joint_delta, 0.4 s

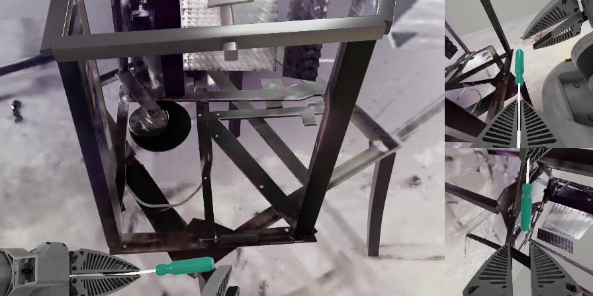R joints -76 3 -63 -95 -157 -65 64, 339 2 653, 87 -27 -42, 48 26 84, 36. L joints 70 64 8 -101 -15 -18 -50, 376 163 601, 23 -77 -59, -96 -8 -28, 4. Camera 52 17 1448, 56 -1 -83, -2 -100 0

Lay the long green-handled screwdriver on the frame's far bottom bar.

R499502500502497499500499 L447459560408544622533496
